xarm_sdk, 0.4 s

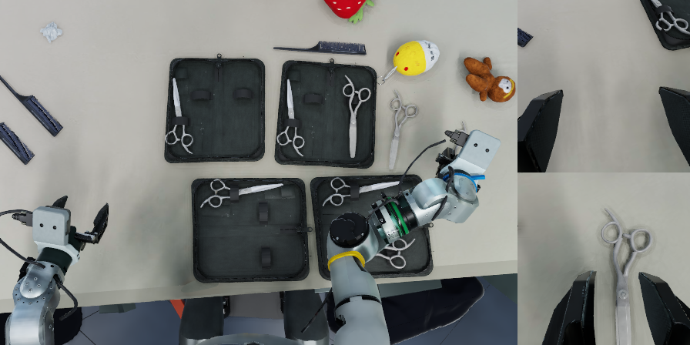R 306 -426 47, 57 -45 -69, -54 -84 10, 34. L 267 273 92, 81 -22 -54, -26 -97 0, 70. Camera 152 -9 845, 19 -4 -98, -9 -100 2
right.set_servo_cartesian([305.8, -426.1, 47.4, 172.1, -45.9, -27.0])
right.set_gripper_position(353)
left.set_servo_cartesian([267.3, 273.1, 91.8, -180.0, -57.2, -14.9])
left.set_gripper_position(729)

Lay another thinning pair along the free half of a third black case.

right.set_servo_cartesian([301.5, -433.5, 44.1, 172.0, -45.9, -28.0])
right.set_gripper_position(356)
left.set_servo_cartesian([267.2, 273.1, 91.7, -179.9, -57.1, -14.9])
